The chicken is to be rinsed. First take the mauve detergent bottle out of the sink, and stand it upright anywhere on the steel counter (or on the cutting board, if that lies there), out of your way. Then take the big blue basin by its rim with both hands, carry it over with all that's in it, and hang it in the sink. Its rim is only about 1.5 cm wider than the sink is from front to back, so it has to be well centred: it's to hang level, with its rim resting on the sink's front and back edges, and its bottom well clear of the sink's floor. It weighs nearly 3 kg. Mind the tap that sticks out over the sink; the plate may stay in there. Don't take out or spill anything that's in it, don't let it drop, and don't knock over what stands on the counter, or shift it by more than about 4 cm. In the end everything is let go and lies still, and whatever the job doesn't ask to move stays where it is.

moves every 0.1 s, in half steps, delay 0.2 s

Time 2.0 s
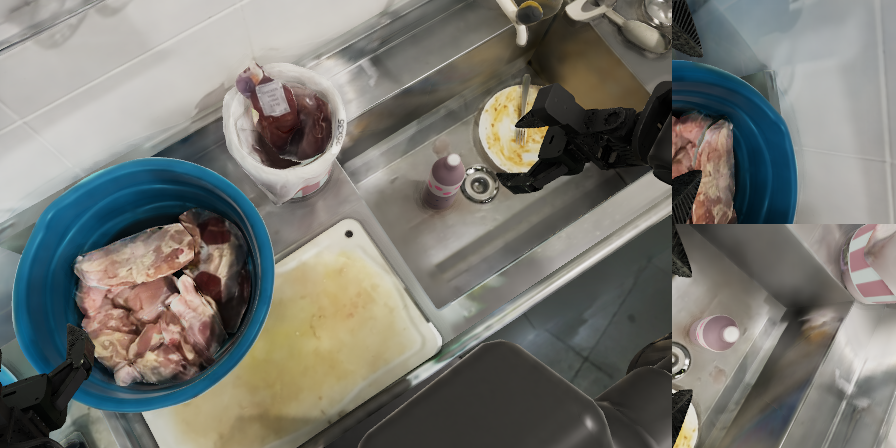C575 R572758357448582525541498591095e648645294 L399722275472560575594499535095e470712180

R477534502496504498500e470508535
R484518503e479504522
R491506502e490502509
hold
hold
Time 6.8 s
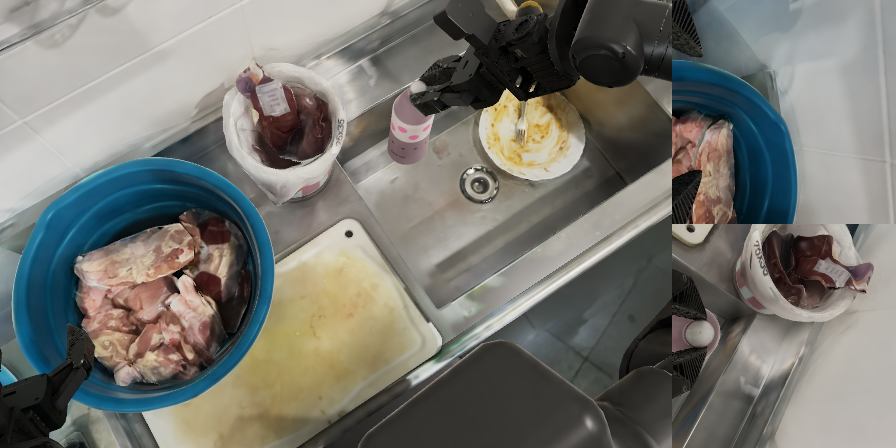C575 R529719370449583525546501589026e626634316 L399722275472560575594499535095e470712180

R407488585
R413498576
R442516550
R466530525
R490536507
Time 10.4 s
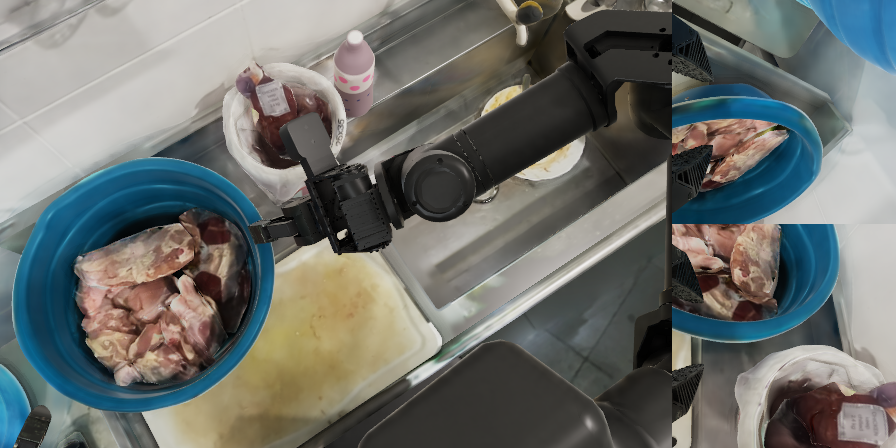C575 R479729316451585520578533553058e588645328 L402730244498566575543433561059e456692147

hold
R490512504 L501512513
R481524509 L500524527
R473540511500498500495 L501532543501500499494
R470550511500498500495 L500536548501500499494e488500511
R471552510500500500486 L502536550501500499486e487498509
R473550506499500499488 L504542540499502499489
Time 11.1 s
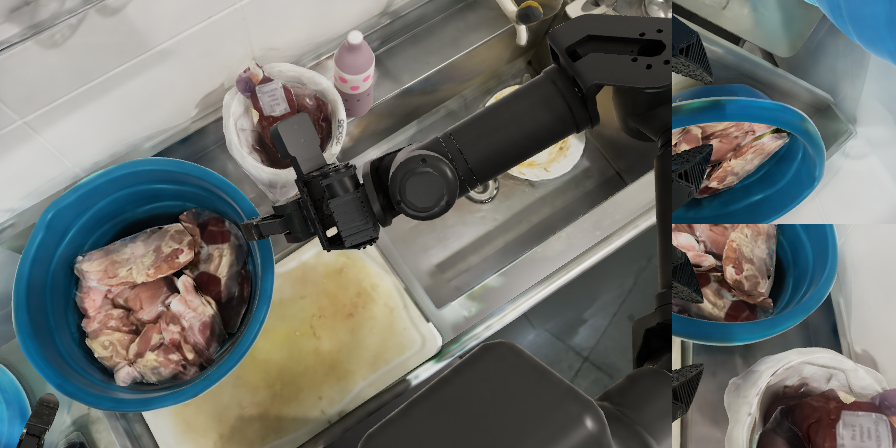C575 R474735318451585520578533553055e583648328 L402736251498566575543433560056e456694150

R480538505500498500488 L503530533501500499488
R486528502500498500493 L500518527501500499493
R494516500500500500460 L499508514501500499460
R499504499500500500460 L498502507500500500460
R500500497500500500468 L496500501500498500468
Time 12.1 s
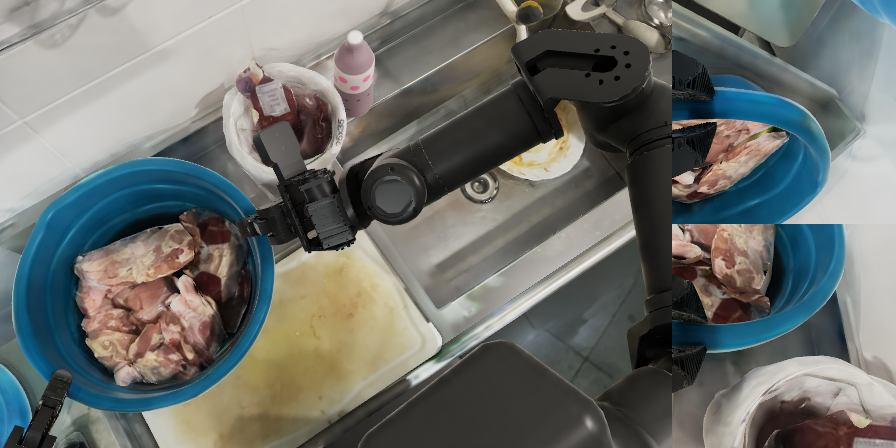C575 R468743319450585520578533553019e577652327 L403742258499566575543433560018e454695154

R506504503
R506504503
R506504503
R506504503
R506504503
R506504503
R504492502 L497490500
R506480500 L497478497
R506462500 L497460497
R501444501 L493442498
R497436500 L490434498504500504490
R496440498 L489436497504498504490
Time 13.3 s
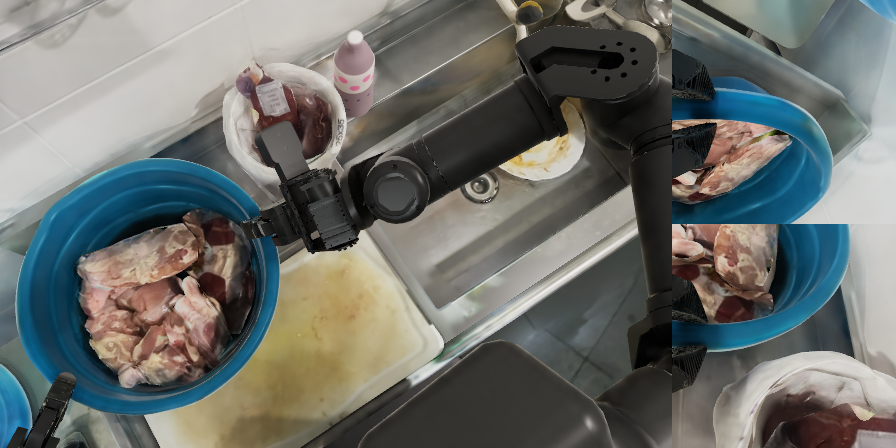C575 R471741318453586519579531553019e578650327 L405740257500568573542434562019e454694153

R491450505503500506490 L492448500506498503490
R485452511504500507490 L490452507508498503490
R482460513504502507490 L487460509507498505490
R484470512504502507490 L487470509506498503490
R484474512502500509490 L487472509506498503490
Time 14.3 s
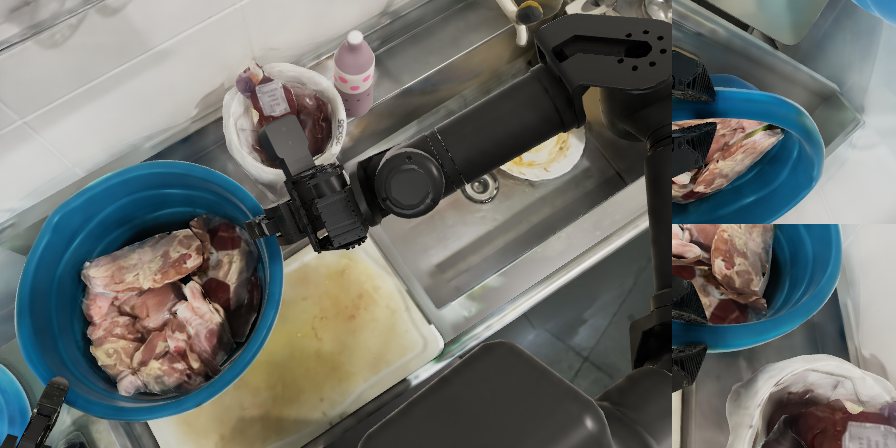C575 R473734316453587518579532553019e581647328 L406733255500568573543434562018e453692150

R482474513504502507490 L485474508506498503490
R482476513504500507490 L485474508506498503490
R482476513503500506490 L487474509506498503490
R485480511 L488478508
R488482511 L490480507
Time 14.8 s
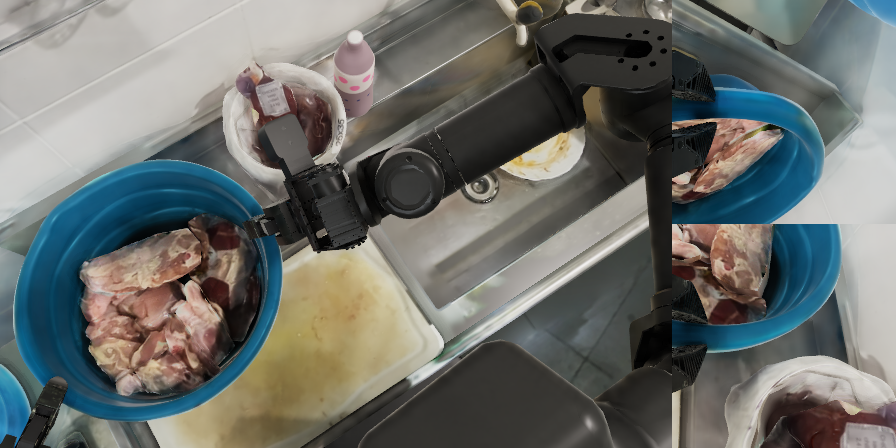C575 R473733316453586518579532553019e581647328 L405733255499568573543434562018e453692150

R490482509 L490482507
R488482508 L490482507
R503480503 L504480499
R517478495 L519476491
R541476482 L543476479
R556476476 L561476472
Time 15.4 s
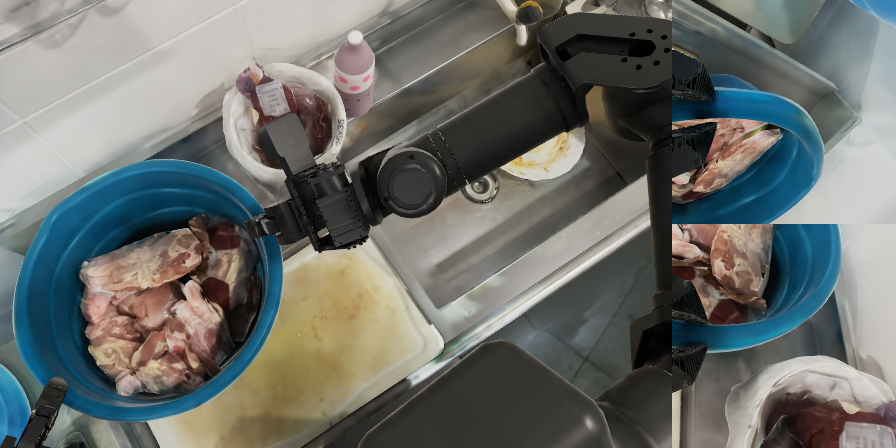C575 R474732316452586518579532553019e583646328 L407731255499568573543434562018e455692149

R578476470504500504490 L580476466
R588474466504500504490 L591474463506500500490
R599476467504502504490 L599476467507500502490
R604480468503502506490 L602478470506502503490
R608484473501504504490 L602480478506504503490e598492471
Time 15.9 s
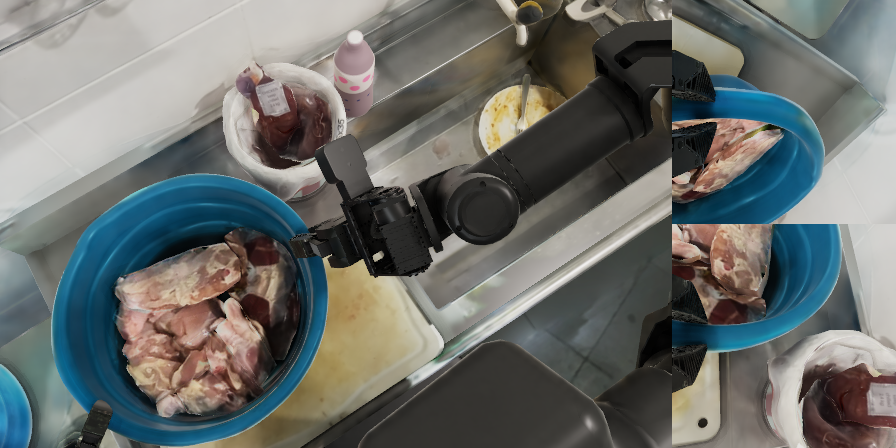C575 R493729308451585520578532554019e600646326 L425728246498567574544434561018e472694141

R610486476501506504490 L600484485504504502490e593482472
R613488482504508504490 L601488495504504502490
R617492486503510503490 L600490504504506502490
R618494493501512504490 L600490515504508502490e574474487
R619494500501514504490 L599492526504510502490e563466480
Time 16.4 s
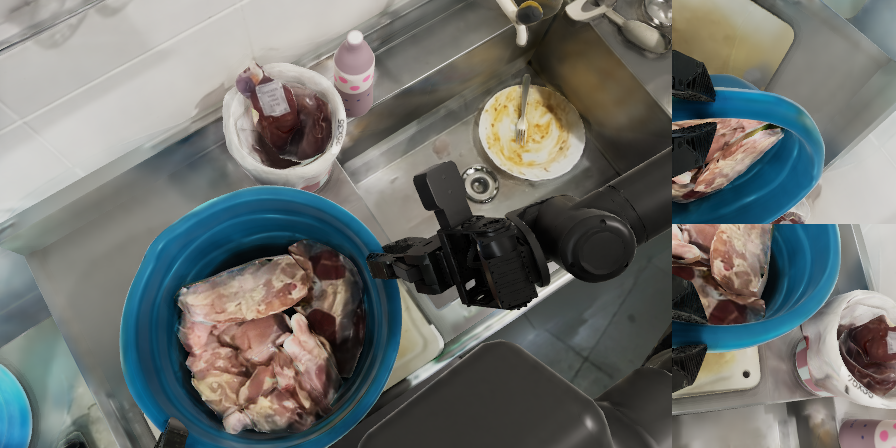C575 R520726301450583524579533552019e630645311 L451726242500565576547433557018e497693136

R620494510503516503490 L600492536504510502490
R618494517503516503490 L598492543506510500490
R615490528503518503490 L596488556506512500490e520494501
R616490535504518502490 L594486566504514499490e492496494
R613494544504518499490 L597488571503516497490
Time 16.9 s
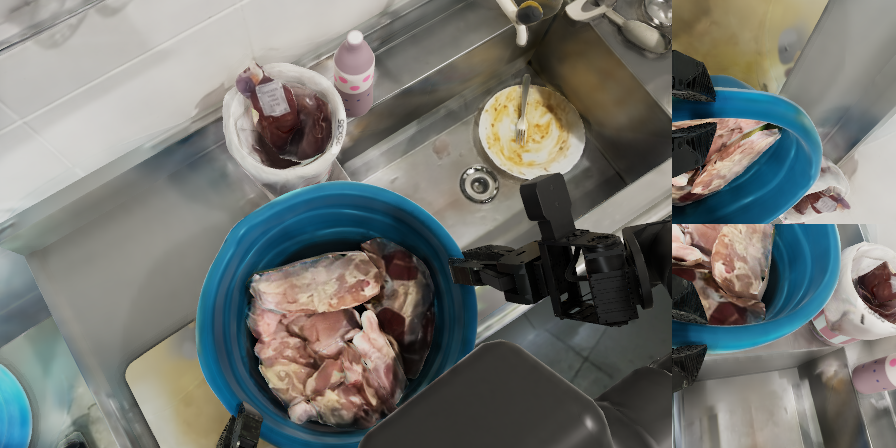C575 R549727300450582528582535545019e658638270 L474726249505564577554434552018e512691137

R614496548503518497490 L594486580506516497490
R606494558504518499490 L589480592509514498490e462552545
R605496562504518499490 L587482596507514496490e449556554
R600498566504516499490 L586484598506516497490
R597498569504516499490 L583482603506516497490
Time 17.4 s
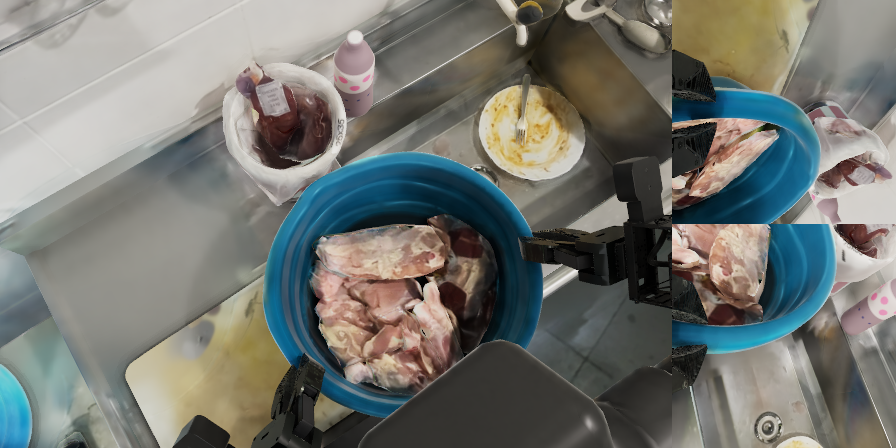C575 R575726309453582534587535535019e659627242 L495727266513565575559434547018e507698144

R588496577504514499490 L574480611509514498490e463560609
R584496581503514497490 L571480614509514498490e454550610
R574496587504512499490 L565482614507514499490
R569498591504510499490 L561482615506512500490
R563496597504508499490 L557480616506510500490e477522621
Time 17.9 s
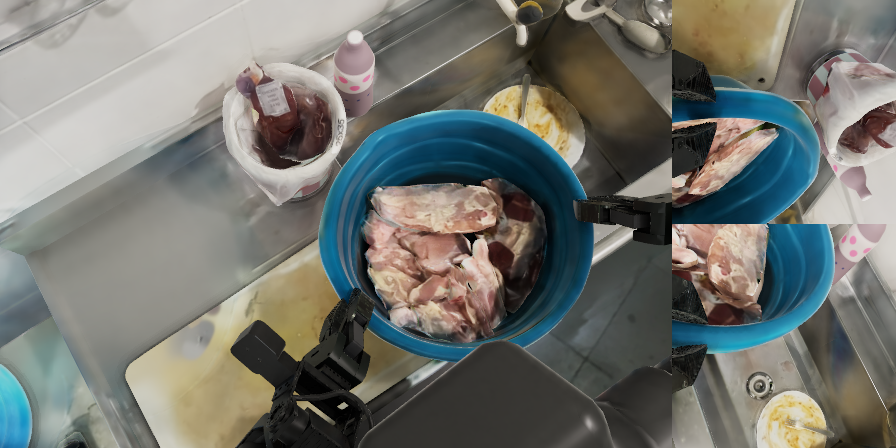C575 R596727324458582539591535525019e659624241 L512728290521564573563433540018e499712167

R559494601504508499490 L557480616504508499490e467512616
R554494605506506500490 L552480617506508500490
R553494609504504502490 L551480616507506499490
R547494614 L548480616507504499490e441484610
R544494617 L545482613506502500490e432474613
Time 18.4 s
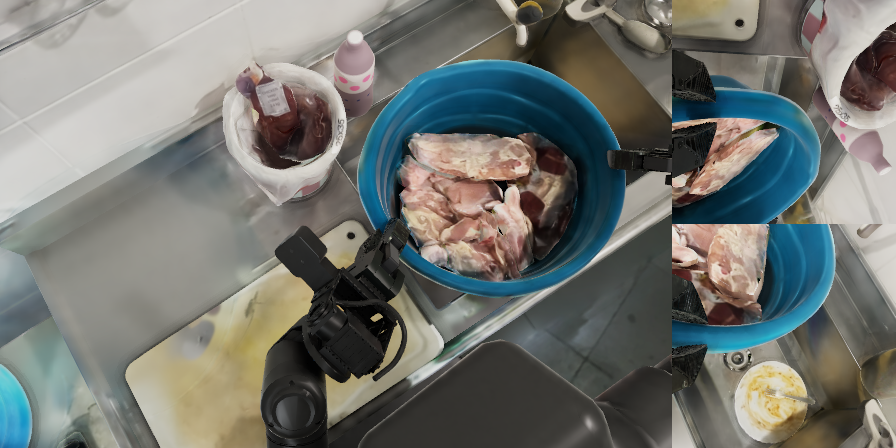C575 R612729345461582541592534519019e660627254 L525729317527565572565433536018e494716195

R536512608 L539502602506502503490
R531530596 L534520591506502503490
R520556563 L523546558
R511572539 L512560535
R503578519 L506568516e478492509
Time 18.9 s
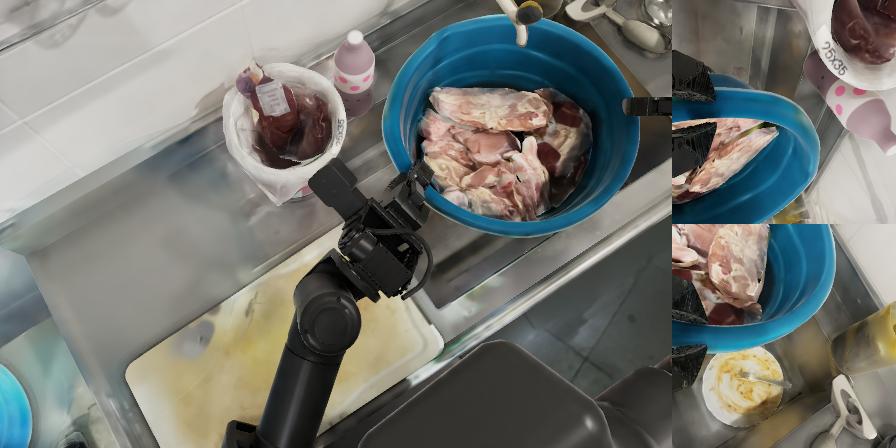C575 R621734368461582542592534519019e658632274 L535735340527563572565432535018e483711216

R502576511 L505568509e476494506
R499574511 L501564510
R499574511 L501564510
R500568508 L501558507
R501562507 L503552506
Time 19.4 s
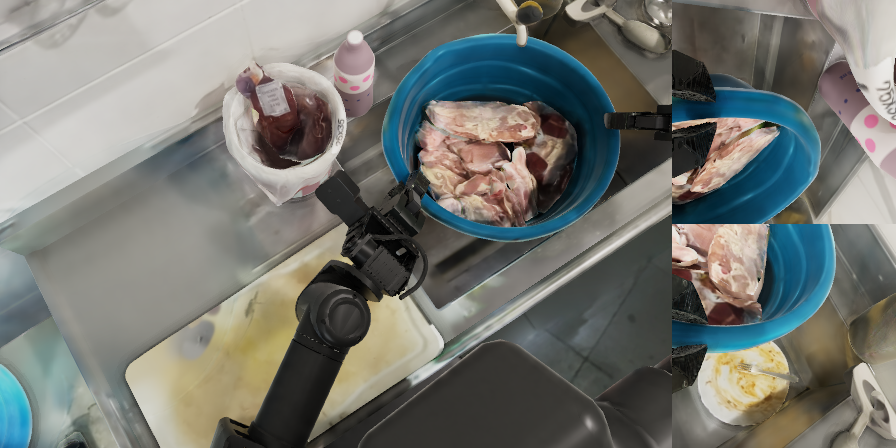C575 R622755371461582542592534519019e654638285 L536755342527564572566433534018e480709218

R501542510 L504532507e491492514
R502524511 L504516510e485490516
R501506513 L502494514507502502490
R499496514 L501484516506502500490
R501492513 L501480513
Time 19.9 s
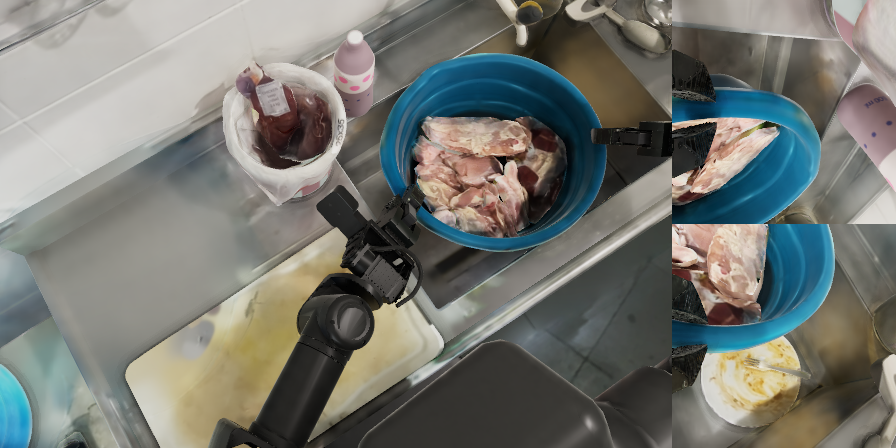C575 R622768370461582542592534519019e649643293 L536769341527564572566433535018e479709219

R502492514 L504480513
R502490514 L504480513
R502490514 L504480513
R502492511 L504482510
R502492511 L504482510
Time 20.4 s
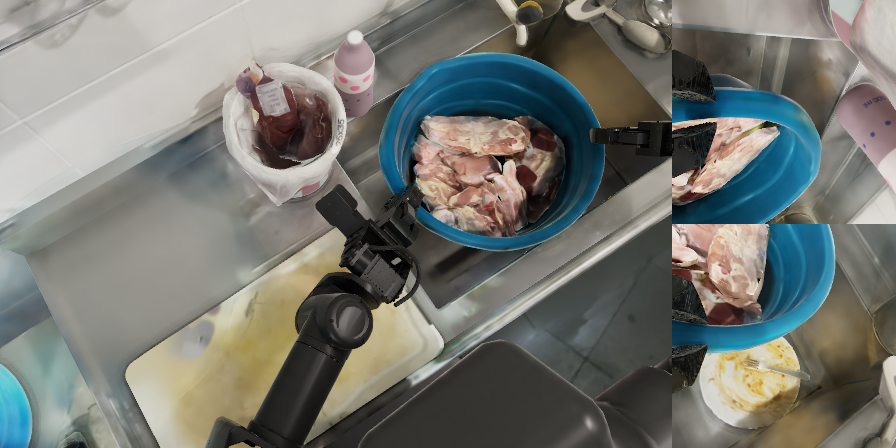C575 R622768370461582542592534519019e649643294 L535768341527564572566433535018e479709220

R502494509 L505484509
R504496507 L504488507
R503496503 L504492504
R500498503 L501496501
hold
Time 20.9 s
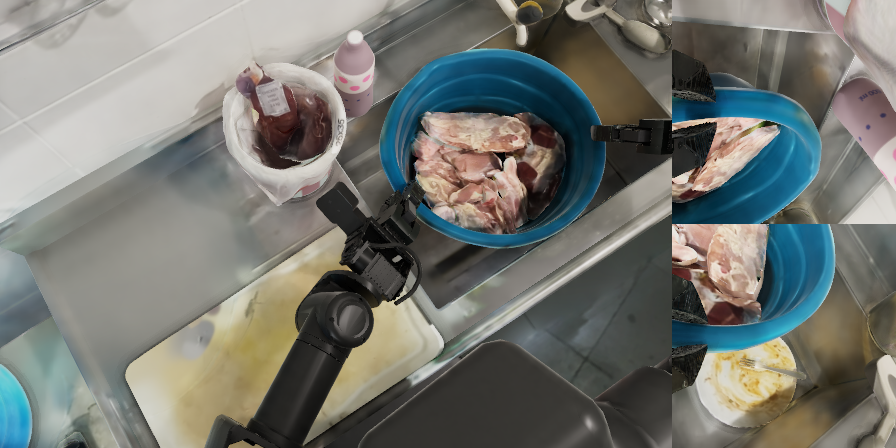C575 R622767372461581543592534519019e649643294 L536766343528563573566432533018e479709220

hold
hold
R497514497 L499514499
R499526496 L499526496
R501540486 L501542489
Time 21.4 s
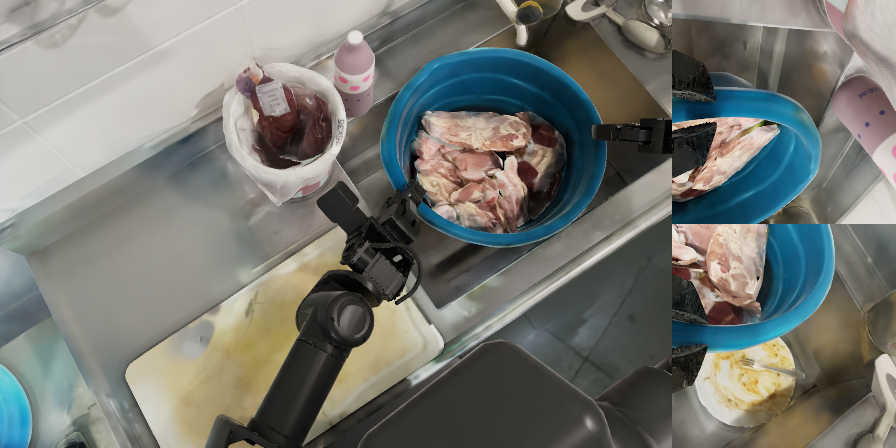C575 R622767372461581544592534519019e649644294 L536766343528562573566432533018e479709220

R504548480 L505552485
R504544483 L505548487
R502536487 L502540490e498494510
R501530489 L499532493e494494511
R499530487 L497530494
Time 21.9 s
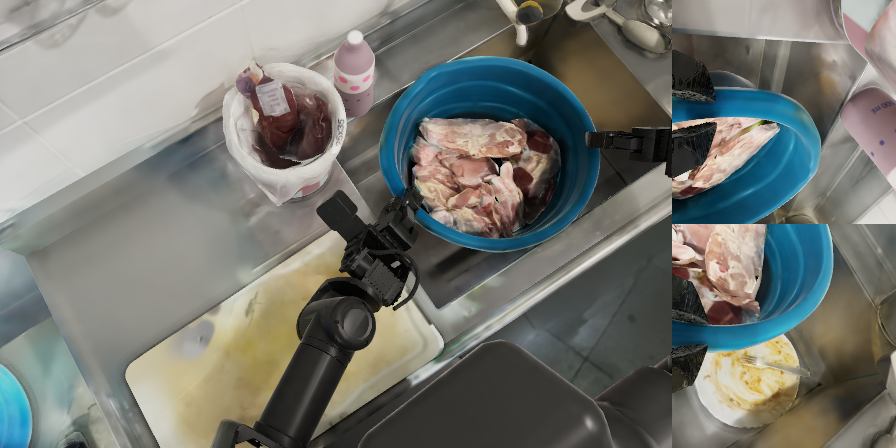C575 R622775372461581544592534519019e645647299 L536774342528562573565431533018e481709220

R498526483 L496528490
R500522479 L498526486
R500516479 L498522486
R500516479 L498522486
R500516479 L499522484
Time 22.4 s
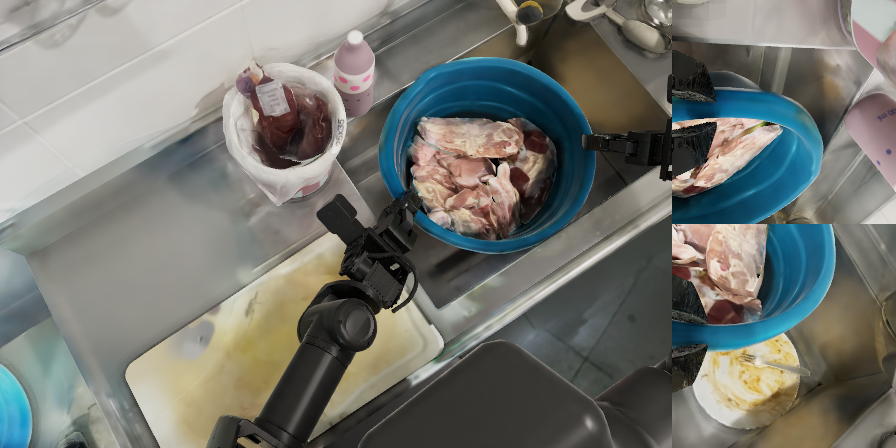C575 R622778372461580546592534519019e642650302 L536776342528561574565431532018e480708221

R500514479 L499522484
R500514479494498497490 L499522484
R500514479494498497490 L498522486
R500514479 L498520486
R500514479 L499518487
R500514479 L499518487
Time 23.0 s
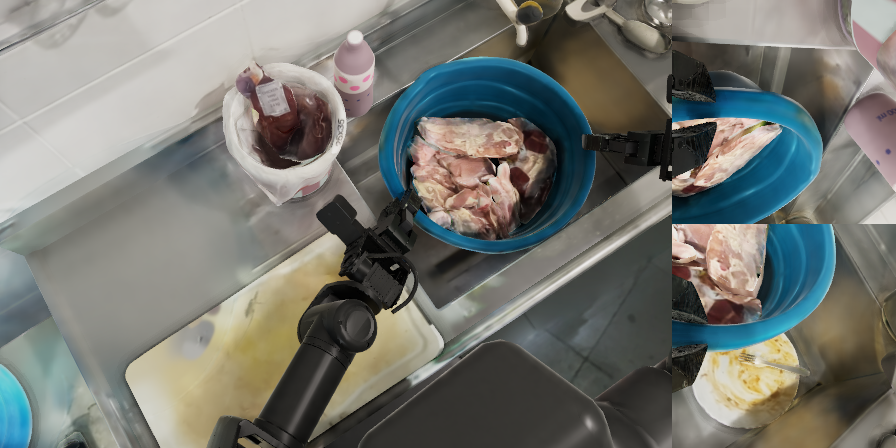C575 R622778372461580546592534519019e642650301 L536776342528561574565431532018e480708221

R504510480 L504510486
R509504483 L508504485
R514500482 L512498486
R516498482 L515492492
R513498488 L510492496
R507500493 L506492500
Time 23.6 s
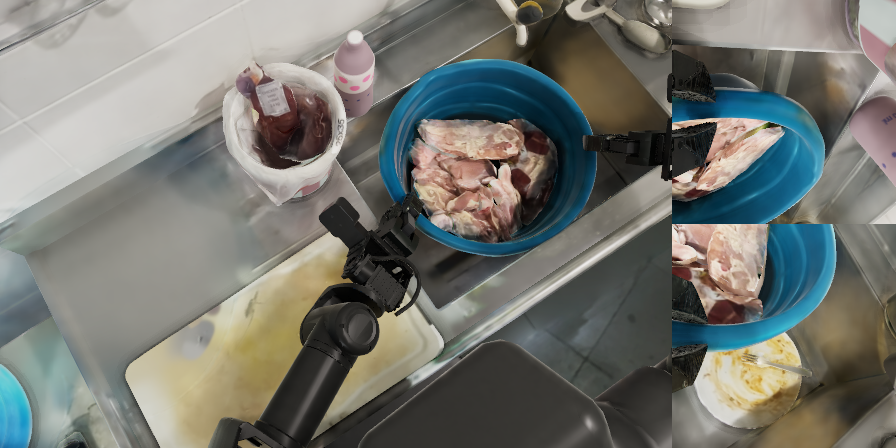C575 R623778371461581544592534520019e643649301 L537777340527563573566432533018e480709220

R497502497 L495494507
R492506500 L488496508e482492510
R492504500 L488496508e482492510
R493504498 L490496507
R494504497 L491496505
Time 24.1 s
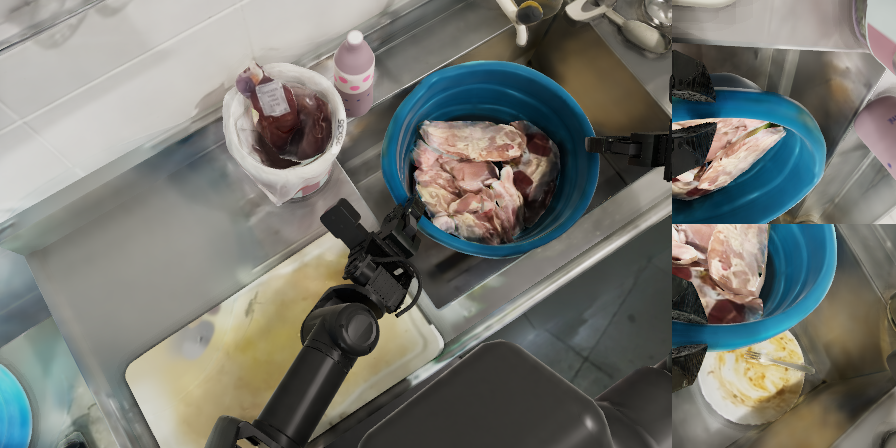C575 R623778371462581544592533519019e643649301 L538777340529563573565432533018e479708220

R494504497 L491496505
R496502496 L491496505
R496502496 L493496507
R496504496 L493496507
R496504496 L493496507
R496502496499500501520 L493496507501498501514
R497502494499500501520 L494496505501498501512
R497502494499500501517 L496496504500498500511
R500504492497500500508 L506502495499500499505
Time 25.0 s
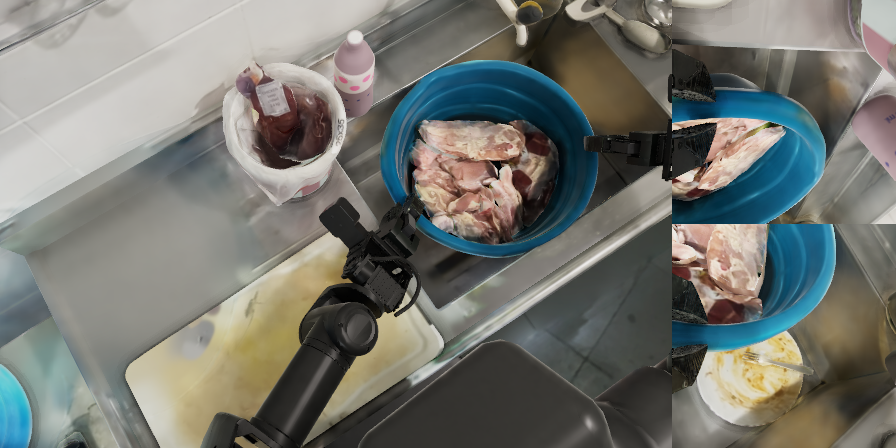C575 R623777371461581544592534519025e643649301 L536777341528562573566432533022e478708221

R500504492 L507502496
R500504494 L504502496
L504502499
L504500499
R509486492 L499490484
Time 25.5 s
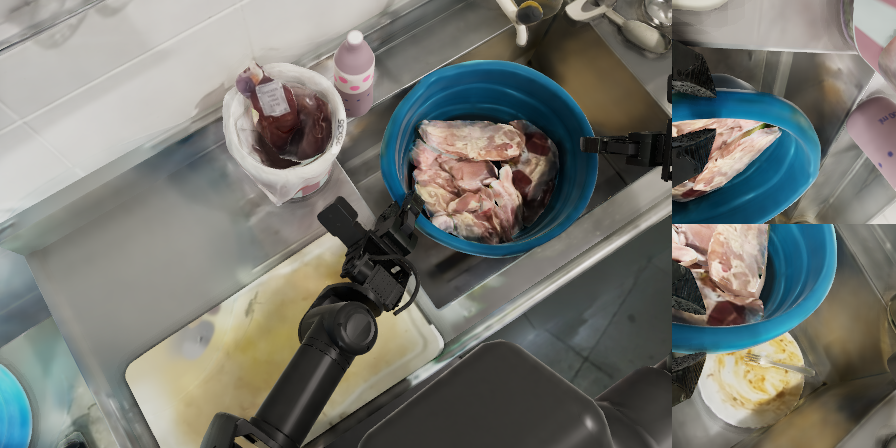C575 R622778371461581544592534519037e644648300 L536776341527562573566432533030e478708220

R515472487 L496482471
R528448483 L491468457
R531434480 L488456448
R533426483 L487448450
R528424486 L488444457
R519442491 L491456473
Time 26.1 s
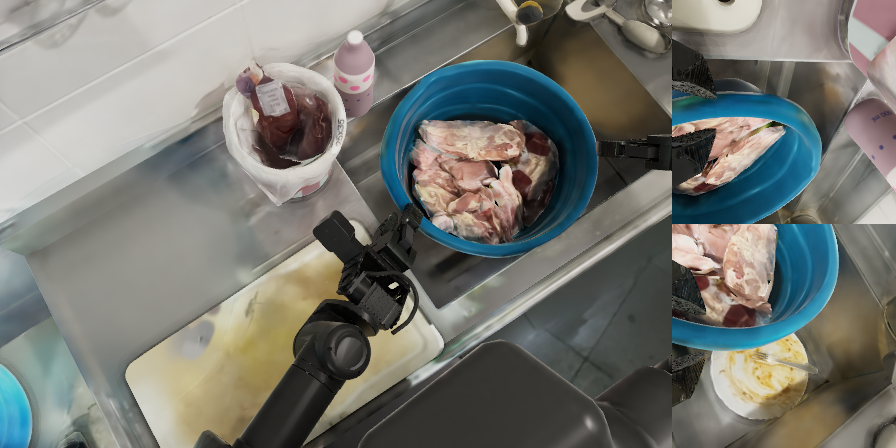C575 R627769365461582542592534519037e650643291 L534769332527563573566433534030e472709213

R513462496 L497470481
R506482497 L499488490
R504492502 L499496496
Le493496504
hold
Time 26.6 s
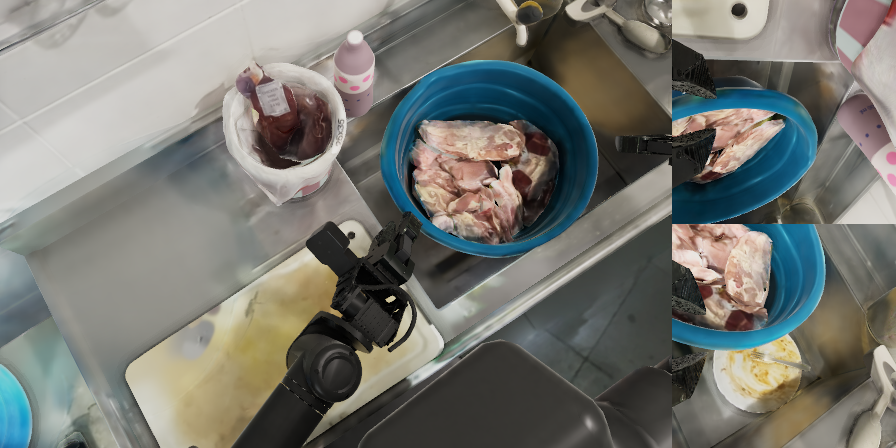C575 R630759363461581543592534519037e655638282 L532762326527562573566432533030e466709207

hold
hold
hold
hold
hold
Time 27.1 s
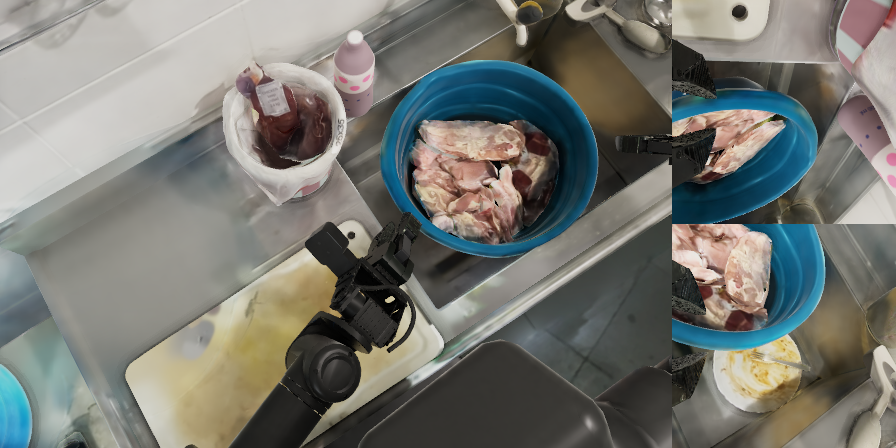C575 R630759363461581543592534519037e655638282 L532762326527562573565432533030e466709208

hold
hold
hold
hold
hold
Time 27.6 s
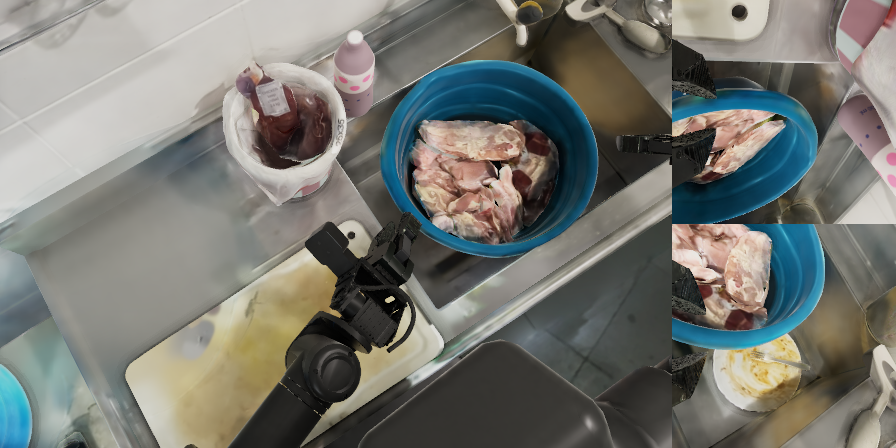C575 R630759363461581543592534519037e655638282 L532762326527562573566432533030e465709208

hold
hold
hold
hold
hold
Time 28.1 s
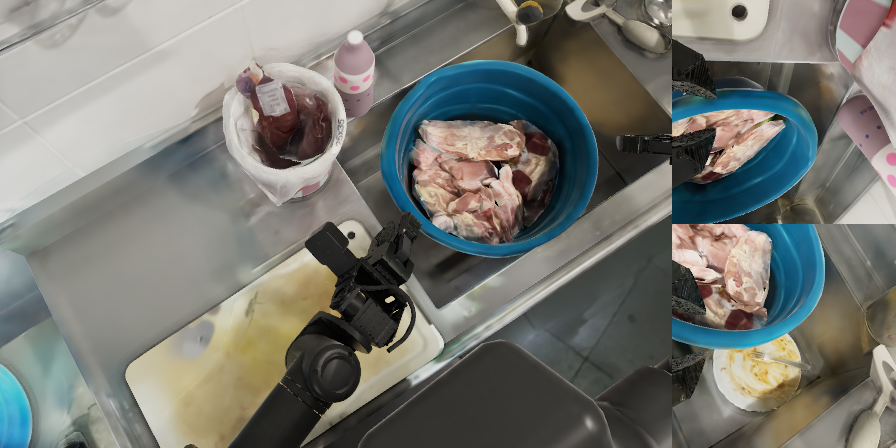C575 R630758363461581543592534519037e655638282 L532762326527562573566432533030e465709208

done
